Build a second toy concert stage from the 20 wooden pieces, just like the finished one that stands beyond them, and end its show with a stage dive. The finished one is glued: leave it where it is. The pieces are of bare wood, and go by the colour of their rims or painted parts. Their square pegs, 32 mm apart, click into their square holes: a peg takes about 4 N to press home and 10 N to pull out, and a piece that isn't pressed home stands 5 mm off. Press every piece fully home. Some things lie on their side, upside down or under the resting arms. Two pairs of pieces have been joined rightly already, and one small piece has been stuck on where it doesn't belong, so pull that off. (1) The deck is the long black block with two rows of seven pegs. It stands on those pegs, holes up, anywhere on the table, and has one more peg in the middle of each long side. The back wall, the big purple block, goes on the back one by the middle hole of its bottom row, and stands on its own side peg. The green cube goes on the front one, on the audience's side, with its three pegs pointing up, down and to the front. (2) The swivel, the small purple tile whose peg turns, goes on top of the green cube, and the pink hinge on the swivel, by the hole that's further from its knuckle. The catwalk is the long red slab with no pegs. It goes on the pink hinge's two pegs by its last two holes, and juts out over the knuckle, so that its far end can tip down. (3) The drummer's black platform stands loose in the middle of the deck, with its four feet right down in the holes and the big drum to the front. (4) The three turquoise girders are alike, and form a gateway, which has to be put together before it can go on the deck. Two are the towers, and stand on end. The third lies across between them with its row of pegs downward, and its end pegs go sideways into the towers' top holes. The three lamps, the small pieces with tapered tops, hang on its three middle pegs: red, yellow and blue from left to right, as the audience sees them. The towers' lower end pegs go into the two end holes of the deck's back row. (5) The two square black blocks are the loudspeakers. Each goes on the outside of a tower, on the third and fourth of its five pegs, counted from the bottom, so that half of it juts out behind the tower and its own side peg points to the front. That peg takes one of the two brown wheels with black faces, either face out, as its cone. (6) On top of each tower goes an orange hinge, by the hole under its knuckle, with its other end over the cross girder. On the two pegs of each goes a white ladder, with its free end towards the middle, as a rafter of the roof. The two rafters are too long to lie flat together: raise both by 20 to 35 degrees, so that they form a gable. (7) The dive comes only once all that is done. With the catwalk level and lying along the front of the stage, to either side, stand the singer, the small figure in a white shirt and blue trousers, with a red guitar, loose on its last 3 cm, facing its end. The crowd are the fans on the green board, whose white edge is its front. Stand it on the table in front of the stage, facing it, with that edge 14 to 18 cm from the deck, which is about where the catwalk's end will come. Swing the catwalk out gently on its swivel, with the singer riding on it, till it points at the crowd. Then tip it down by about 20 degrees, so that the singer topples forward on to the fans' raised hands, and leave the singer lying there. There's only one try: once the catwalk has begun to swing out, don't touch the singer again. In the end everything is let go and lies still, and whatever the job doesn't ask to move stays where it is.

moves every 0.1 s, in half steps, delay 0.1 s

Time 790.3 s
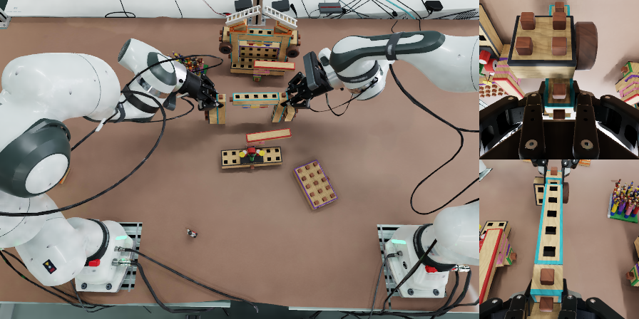C571 R530726385425565494492500600032e638610317 L479722382566575501493505600032e403599294

R518506500 L510498502
R518506500 L504502502
R518506500 L502504502
R518506500 L502504502
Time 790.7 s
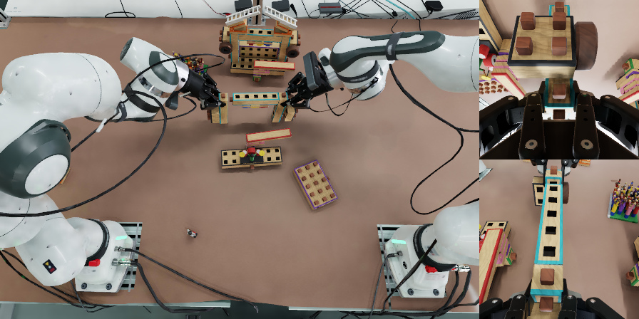C571 R530726385425565494492500600032e638610317 L480721382566575501492505600032e403599294

R518506500 L502504502
R518506500 L502506500
R518506500 L500506500
R518506500 L498506500
R518506500 L496506502
